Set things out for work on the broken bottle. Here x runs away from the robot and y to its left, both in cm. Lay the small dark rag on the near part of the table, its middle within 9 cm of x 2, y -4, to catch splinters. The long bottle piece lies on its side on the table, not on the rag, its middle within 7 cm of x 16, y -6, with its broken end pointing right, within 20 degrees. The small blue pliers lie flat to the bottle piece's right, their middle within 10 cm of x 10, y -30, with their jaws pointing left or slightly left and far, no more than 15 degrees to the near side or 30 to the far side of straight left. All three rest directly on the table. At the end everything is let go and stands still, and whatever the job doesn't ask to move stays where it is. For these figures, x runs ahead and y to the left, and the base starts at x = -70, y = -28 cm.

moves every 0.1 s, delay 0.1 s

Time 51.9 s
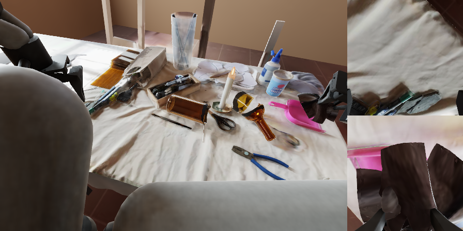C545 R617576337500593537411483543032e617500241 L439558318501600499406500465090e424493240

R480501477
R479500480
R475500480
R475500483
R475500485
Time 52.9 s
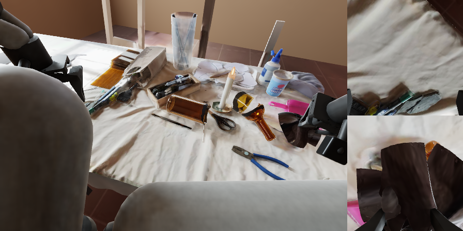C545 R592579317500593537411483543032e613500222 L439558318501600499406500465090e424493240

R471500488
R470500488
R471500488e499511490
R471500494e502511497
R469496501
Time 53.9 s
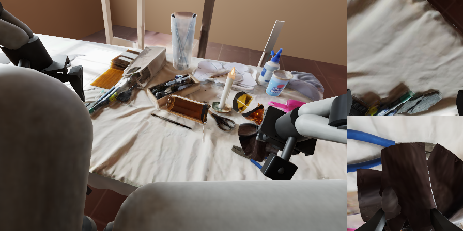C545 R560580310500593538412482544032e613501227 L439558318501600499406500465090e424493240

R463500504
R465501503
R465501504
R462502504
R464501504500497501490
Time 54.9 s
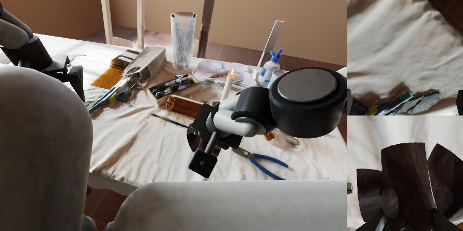C545 R526583313500594535411484543032e599490270 L439558318501600499406500465090e424493240

R461499517
R475503508
R476506505
R471507507499500500490e470502525
R469506506e469501522
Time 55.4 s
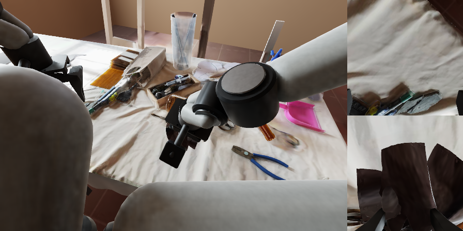C545 R513583318500593537411483542032e587490283 L439558318501600499406500465090e424493240

R475509501
R480511500
R487509501
R493510500
R497511503
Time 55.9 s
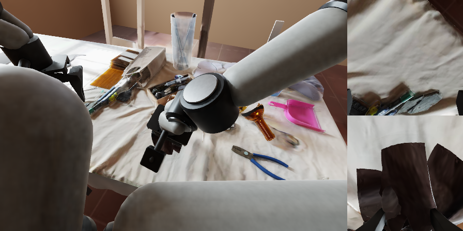C545 R503588318499593536410483540032e576493292 L439558318501600499406500465090e424493240

R499511504
R498509502
R498506504e493500502
R499506504e493499501
R499505503
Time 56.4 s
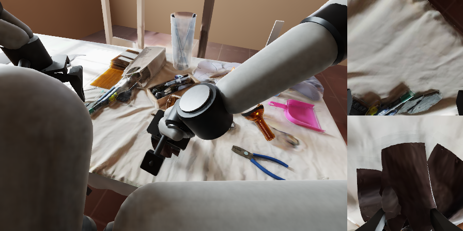C545 R503593318499593536410483541032e574495294 L439558318501600499406500465090e424493240

R499504503
R500505503
R500506503
R501504504502501501540
R501503503501501501540
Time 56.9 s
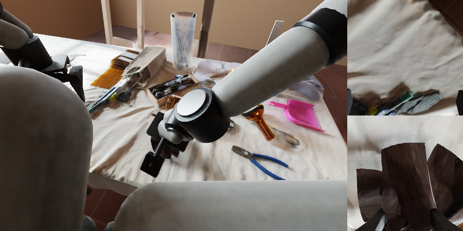C545 R503594318499593537410483541036e572495295 L439558318501600499406500465090e424493240

R501502503501501500540
R500500503501500500532
R500500503501500500517
R501500503501501501508
R500500502
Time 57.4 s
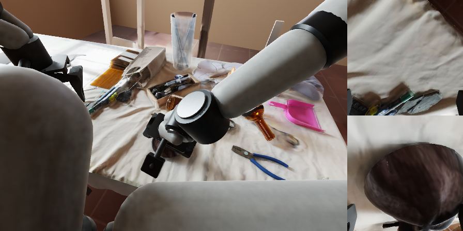C545 R503595318499593537410483541088e572496295 L439558318501600499406500465090e424493240

R500499502
hold
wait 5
R500495499
R500489498
R499474496
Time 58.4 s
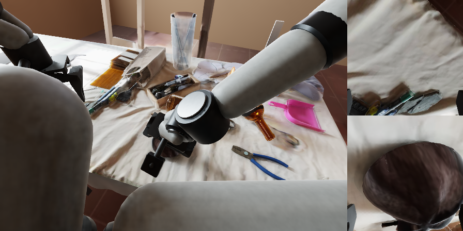C545 R503594319498593537411482541089e573494293 L439558318501600499406500465090e424493240

R498462493
R499457493
R502459492
R502469494e508481476
R501479495e502485481
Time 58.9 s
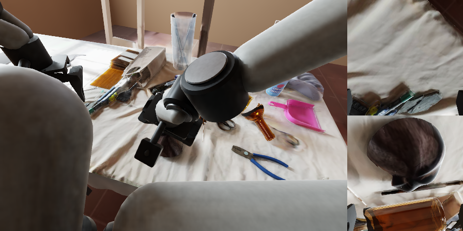C545 R503576316498593537411481542089e578487285 L439558318501600499406500465090e424493240

R500490497
R499495498
R499499497
R499499497
R499499497
R499499497
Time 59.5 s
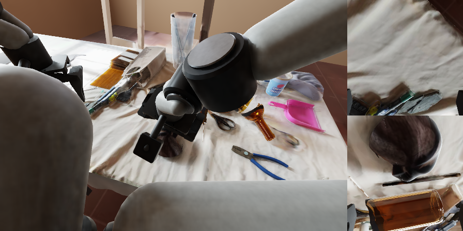C545 R503574316498593537411482542089e579484282 L439558318501600499406500465090e424493240

R499499497
R500499498
hold
hold
hold
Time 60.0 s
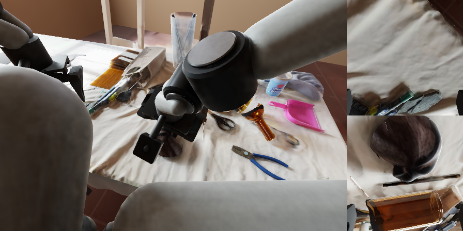C545 R503574316499593537411482541089e579484282 L439558318501600499406500465090e424493240

hold
hold
hold
hold
hold
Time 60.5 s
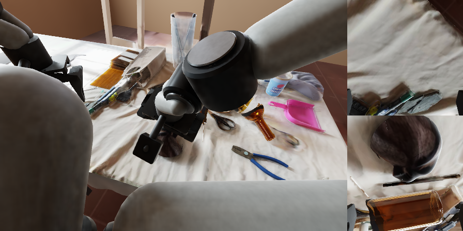C545 R503574315499593537411482541089e579484282 L439558318501600499406500465090e424493240

hold
hold
hold
hold
hold
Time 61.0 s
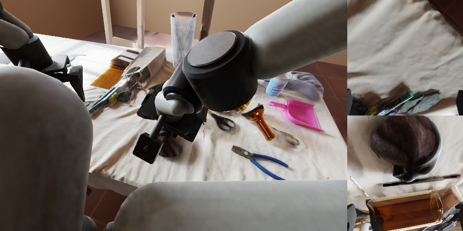C545 R503574315499593537411482541089e579484281 L439558318501600499406500465090e424493240

done
